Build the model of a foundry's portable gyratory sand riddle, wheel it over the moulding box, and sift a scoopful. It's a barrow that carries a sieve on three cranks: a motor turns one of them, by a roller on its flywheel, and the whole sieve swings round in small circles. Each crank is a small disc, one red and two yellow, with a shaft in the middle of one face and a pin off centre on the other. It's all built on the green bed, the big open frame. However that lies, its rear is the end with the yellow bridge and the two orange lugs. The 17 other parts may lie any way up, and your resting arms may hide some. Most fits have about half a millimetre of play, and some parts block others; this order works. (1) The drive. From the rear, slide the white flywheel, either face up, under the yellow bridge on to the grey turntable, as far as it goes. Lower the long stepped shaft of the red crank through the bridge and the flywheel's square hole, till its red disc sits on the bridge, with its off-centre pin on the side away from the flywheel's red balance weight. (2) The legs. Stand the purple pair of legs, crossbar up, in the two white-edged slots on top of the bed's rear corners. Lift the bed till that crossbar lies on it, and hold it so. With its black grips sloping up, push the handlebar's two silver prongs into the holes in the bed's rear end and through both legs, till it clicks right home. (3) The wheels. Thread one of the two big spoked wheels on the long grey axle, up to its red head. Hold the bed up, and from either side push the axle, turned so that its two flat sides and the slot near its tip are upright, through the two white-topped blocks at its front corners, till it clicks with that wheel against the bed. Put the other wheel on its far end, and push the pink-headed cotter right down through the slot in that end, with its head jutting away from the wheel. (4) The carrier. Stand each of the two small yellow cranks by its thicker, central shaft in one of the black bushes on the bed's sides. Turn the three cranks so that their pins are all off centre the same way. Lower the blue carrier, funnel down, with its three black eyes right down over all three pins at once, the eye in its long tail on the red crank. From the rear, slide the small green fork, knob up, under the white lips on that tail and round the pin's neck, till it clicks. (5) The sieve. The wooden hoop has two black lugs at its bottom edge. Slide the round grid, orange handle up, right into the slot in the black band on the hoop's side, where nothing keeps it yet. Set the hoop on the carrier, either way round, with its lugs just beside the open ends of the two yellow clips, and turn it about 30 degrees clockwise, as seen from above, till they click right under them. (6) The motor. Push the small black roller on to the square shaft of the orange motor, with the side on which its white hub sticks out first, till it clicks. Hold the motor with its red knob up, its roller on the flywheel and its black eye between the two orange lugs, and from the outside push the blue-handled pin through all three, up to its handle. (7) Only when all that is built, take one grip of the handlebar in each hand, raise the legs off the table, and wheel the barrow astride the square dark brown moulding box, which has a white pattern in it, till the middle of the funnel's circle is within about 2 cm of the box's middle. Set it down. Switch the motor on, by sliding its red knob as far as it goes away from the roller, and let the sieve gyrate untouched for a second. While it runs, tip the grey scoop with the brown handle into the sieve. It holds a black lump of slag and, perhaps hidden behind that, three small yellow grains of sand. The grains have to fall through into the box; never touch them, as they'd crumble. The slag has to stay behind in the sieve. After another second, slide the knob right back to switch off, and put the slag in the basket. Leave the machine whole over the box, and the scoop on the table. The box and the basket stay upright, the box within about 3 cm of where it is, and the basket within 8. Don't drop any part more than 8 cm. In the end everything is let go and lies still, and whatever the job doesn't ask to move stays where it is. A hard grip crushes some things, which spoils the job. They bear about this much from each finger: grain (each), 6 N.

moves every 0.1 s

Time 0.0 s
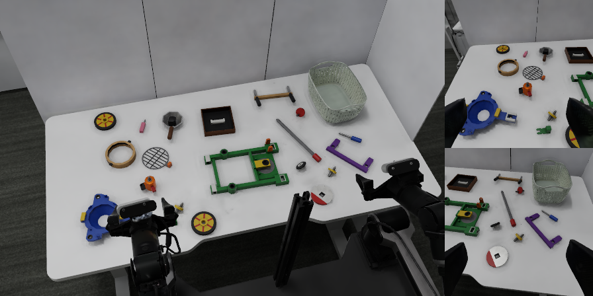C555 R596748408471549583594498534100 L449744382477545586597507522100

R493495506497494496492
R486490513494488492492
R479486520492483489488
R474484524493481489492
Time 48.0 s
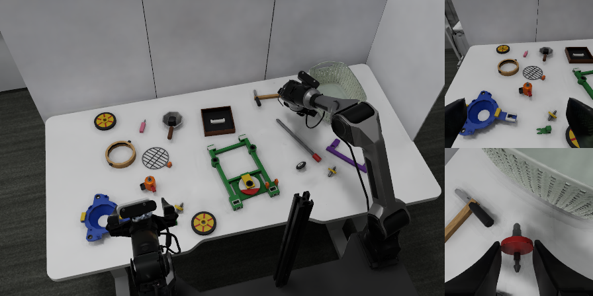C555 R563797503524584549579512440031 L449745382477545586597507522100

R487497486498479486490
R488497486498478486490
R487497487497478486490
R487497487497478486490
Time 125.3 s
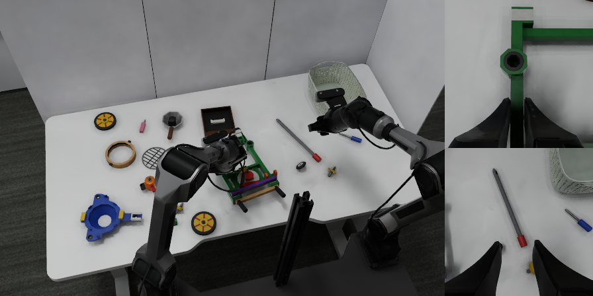C555 R572766457487587548596500526031 L496802444483593534592502540012

R501497503 L503510502
R501497503 L503508502
R501497504 L502508502
R501497503 L502508502
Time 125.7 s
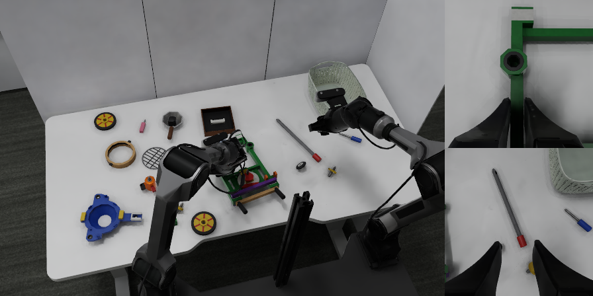C555 R573766457487587548597500526031 L496804444483593534592502540012

R500497503 L502506501
R499497503 L502504501
R499497502 L501504500
R500498502 L501503500
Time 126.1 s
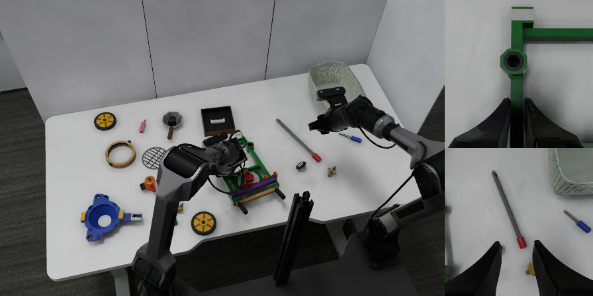C555 R573765458486586549597501526031 L496805444484592535592501540012

L501503500
L501503500
L501503500
L501503500
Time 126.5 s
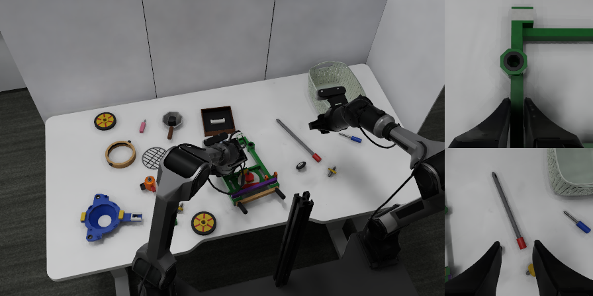C555 R573765458486586549597501525031 L497805445485592535592500539012

L500503499
L500502499
L500502499
L500502499
L500502499
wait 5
L500501499499500501520
L499501499499500501520
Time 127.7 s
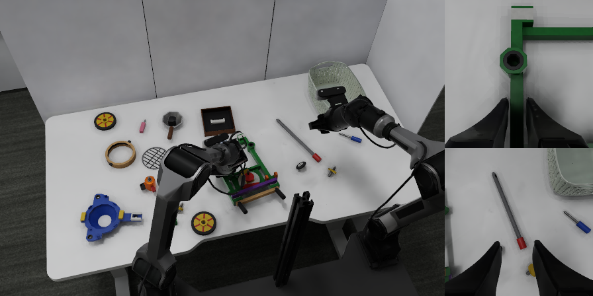C555 R573765458486586549597501526031 L497805444485592535592501539016

L499500500500500500514
L499497502
L498496502
L498497502
L498497501
L500492499
L501487497
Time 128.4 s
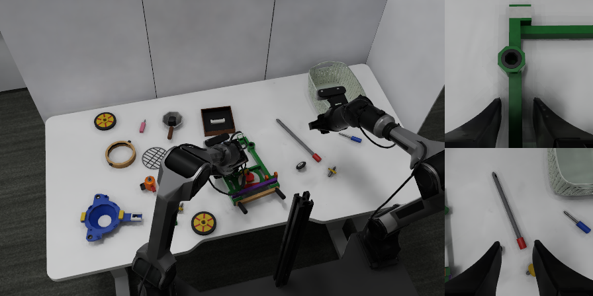C555 R573765458486586549597501526031 L497805444485592536593500538030

L502477491
L504469486
L503478486
L501490490
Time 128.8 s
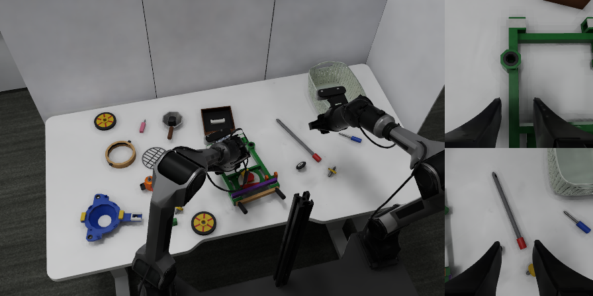C555 R573765458486586549597501526031 L498797443486592537593499537030

R502513497506494498505 L496499486494494496510
R505525495511489497505 L492502481490490491510
R507535494515484496506 L489503475487486487514
R507537494517481496500 L487505473486485485510
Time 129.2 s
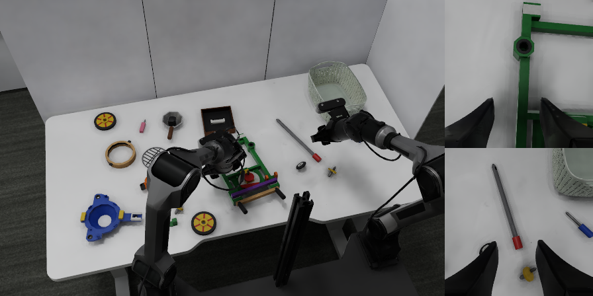C555 R574772456484583553594497533037 L497796438490595530589495544044

R503523497513486497500 L492504480490490489505
R502522497511487499500 L494503483491491491510
R503527496510487500500 L495503484492491491510
R504533494509486501500 L495502483491491490505
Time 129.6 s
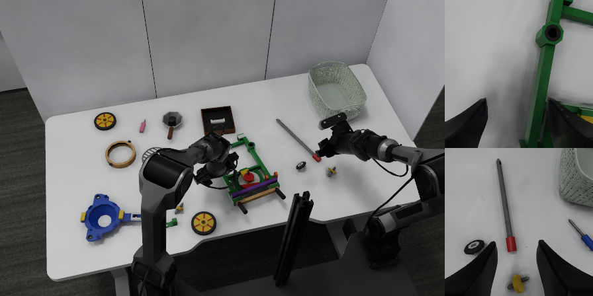C555 R577783454477576561588489547039 L493797432499598518582490557058

R504538492506487503500 L494503482491490489510
R503540491503488506500 L494502483491490489510
R502541489501489508500 L494502482491490489505
R499528491500492507500 L497502487493493492500
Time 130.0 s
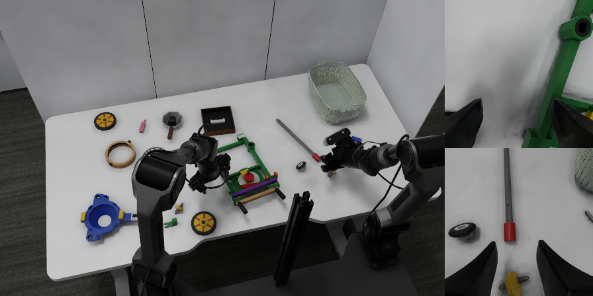C555 R580797452467573560583492555039 L491797427509599510574487566067

R496512493501494505500 L496502484492491490510
R496503495501496503500 L493502480490489488510
R496502495500497501500 L492503476487487485514
R496503494 L492503475486486484510
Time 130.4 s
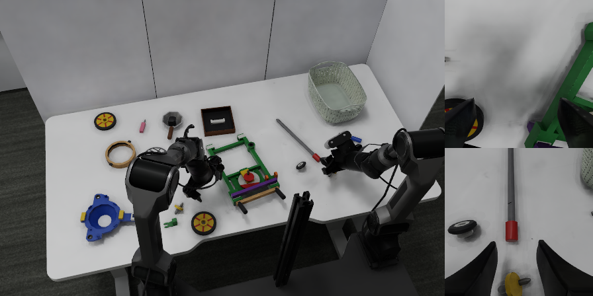C555 R580798452464572560582493557039 L488798423521598503563484576084

R496503494 L492502474486485483514
R497502495 L493501473486485483510
R498501496 L493500474486485483508
R498501498 L494500474487486483500
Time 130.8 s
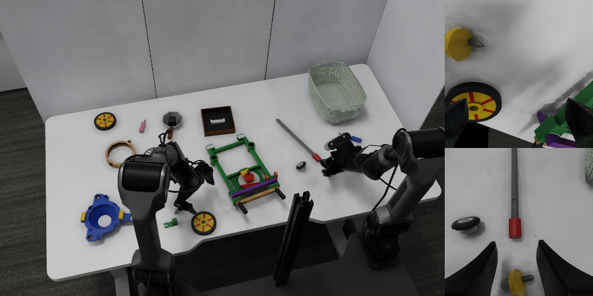C555 R580798451463572559581494558039 L483799415537593495546487588098

L494500474487486482500
L494500475487486482500
L499499483491491487500
L500499484491491488500
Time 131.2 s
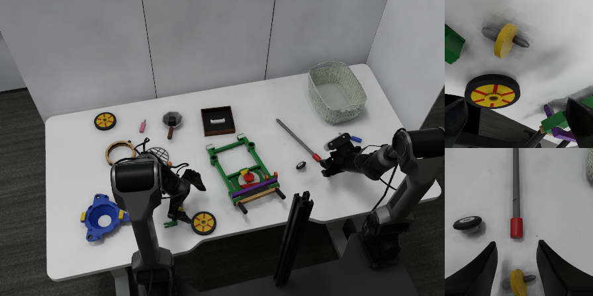C555 R579799451463572559581494559039 L480799409552585492531490595099

L500500483491491488500
L499500482490491488500
L501500487492494490500
L502499489493495491500
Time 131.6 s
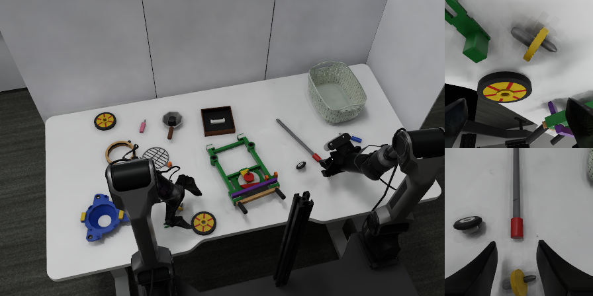C555 R579799451463572558581494559039 L478799405560580491522494597099

L502499490494495492500
L502499489493495491500
L502499488493494491500
L502499488493494491500
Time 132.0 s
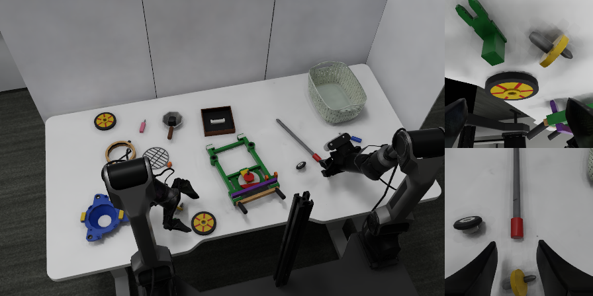C555 R579799451463572558581494559039 L477799403564576491517497598099

L503499490494495492500
L504499493496497493500
L505498495497498495500
L506498496497499496500
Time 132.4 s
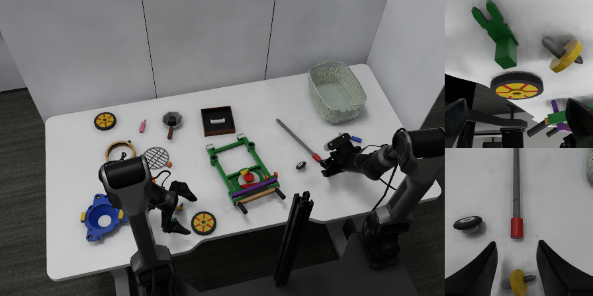C555 R579799451463572558581494559039 L476799401567574491514499599099

L506498497497499496500
L506498497497499496500
L506498497498499496500
L504498498498499497500
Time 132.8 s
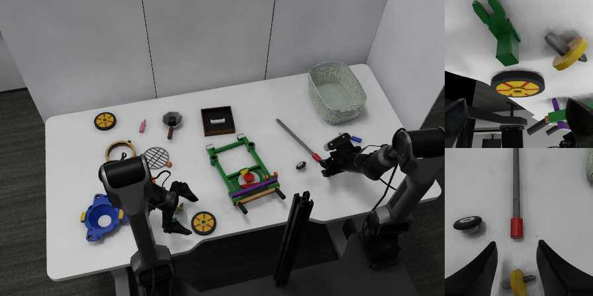C555 R579799451463572559581494559039 L477799401568572490513500599099

L503499498
hold
hold
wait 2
R495506507499500501500 L508507499
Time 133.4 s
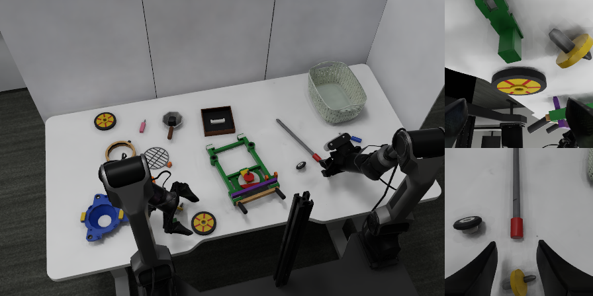C555 R579799451463572558581494559039 L478799400570571490513502599099

R490513514 L516514499501500499500
R488515518 L519519500
R489512522 L518521501
R491509519 L513517502
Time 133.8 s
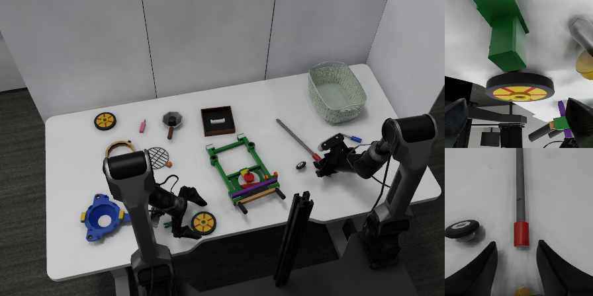C555 R576805454462574556581496559039 L484804399572569490512502599099

R493506516 L509514501
R495503513 L506510501
R496501511 L504509501
R497499509 L502506501
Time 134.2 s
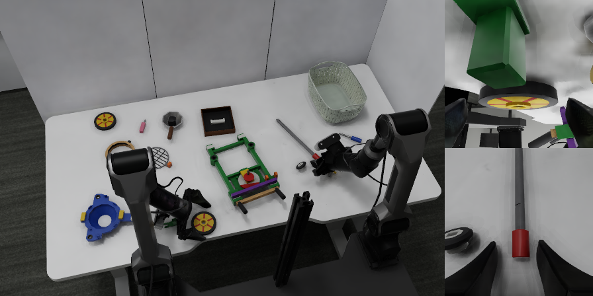C555 R575808457462574556581496559039 L487807400572569491512501599099

R498498507 L500505501
R498497506 L499503501
R498496506 L499503501
R498496506 L499503500
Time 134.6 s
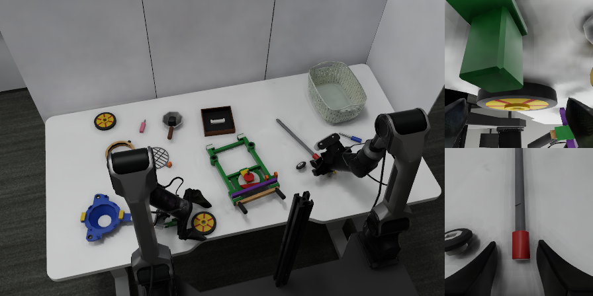C555 R575808457462573556581496559039 L487807400571569491512501599099

R499497506 L499503500
R499497504 L499502500
R499498502 L499501501500500501494
L500501500500500500494
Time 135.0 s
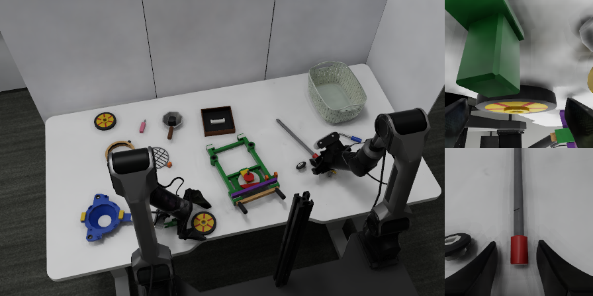C555 R574807458462573557581496559039 L487807400570570491512500599095

L500500500
hold
hold
hold
R500500500500500501461 L500500500500500500460
